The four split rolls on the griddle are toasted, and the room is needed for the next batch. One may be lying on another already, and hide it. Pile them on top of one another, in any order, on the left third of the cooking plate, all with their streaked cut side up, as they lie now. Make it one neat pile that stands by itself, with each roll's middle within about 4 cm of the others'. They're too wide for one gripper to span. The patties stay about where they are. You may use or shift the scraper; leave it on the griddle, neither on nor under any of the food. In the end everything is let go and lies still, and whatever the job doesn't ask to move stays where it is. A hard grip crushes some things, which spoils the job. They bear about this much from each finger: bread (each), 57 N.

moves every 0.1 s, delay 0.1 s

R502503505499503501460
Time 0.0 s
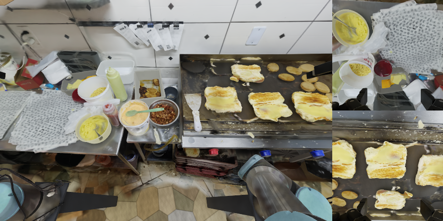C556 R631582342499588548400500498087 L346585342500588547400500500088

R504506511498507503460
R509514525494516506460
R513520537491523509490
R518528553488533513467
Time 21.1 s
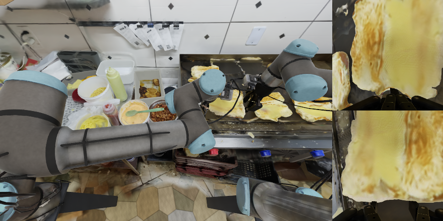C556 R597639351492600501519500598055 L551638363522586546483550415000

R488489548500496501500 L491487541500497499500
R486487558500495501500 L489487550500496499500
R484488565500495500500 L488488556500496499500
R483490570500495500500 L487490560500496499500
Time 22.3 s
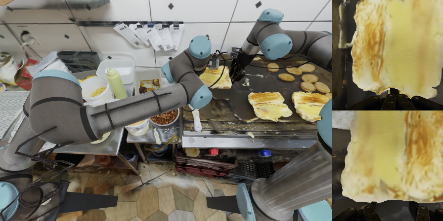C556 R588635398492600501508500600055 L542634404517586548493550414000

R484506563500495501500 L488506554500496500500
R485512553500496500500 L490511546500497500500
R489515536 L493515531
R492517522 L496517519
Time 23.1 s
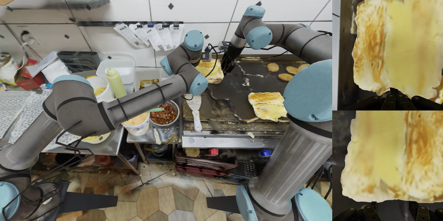C556 R584641416492600500504500600055 L538639420515586549496550414000

R498505500 L501505500
R498502500 L501503499
R498501500 L501502499
R498501500 L501502499
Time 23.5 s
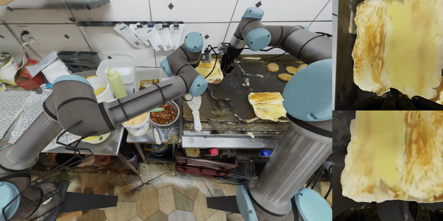C556 R584642416492600500504500600055 L538640420515586549496550414000

R498501500 L501502499
R498501500
R505499499 L496500500
R513497499 L490499500
R530489494 L484488494
R547481488 L478475489
R564479473 L486464473
R577480459500499501500 L495457458
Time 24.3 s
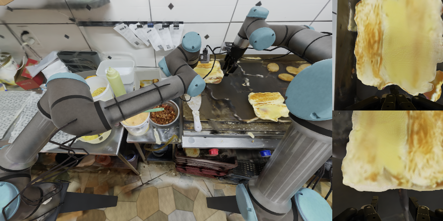C556 R592639414492600500503500600055 L534638418515586549496550414000

R585486445 L514466442
R588491435500498501500 L530476432500499499500
R589495429 L542488426
R589498426501497500500 L550497423
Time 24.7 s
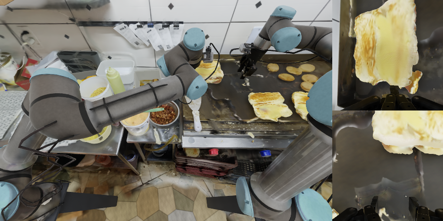C556 R612636401491600500502501600055 L538631404515586549496550413000

R589500425 L553504421
R590501424 L555507420
R590501424500498500500 L555511421500499500500
R590501424500498500500 L554515423
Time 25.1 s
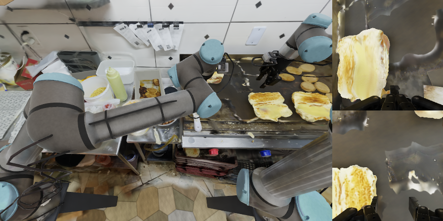C556 R634636383491600500500500600055 L551631385516586549497550413000

R583501429 L549517431
R576501434500498500500 L544517439
R560500447 L534514452
R547500458 L526512464
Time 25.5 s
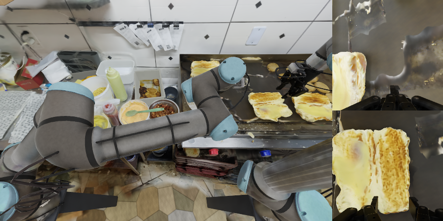C556 R654637366491600500499500600055 L563635369515586549498550413000

R531500472 L517508476
R518500483 L510505486
R510499491 L505503493
R505499495 L502501497
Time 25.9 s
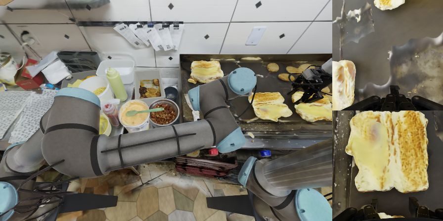C556 R661637360491600500498500600055 L567637363515586549498550413000

R502499497
R501499498
hold
hold
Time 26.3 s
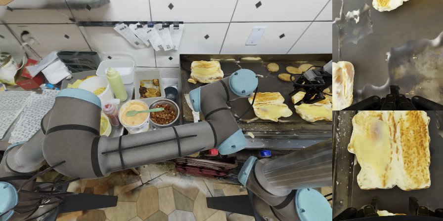C556 R661637359491600500498500600055 L567637362515586549498550413000

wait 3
R500506501 L500500501
R500511500 L500501500
R500523500500502500500 L501503500
R500535500 L501505500500499500500
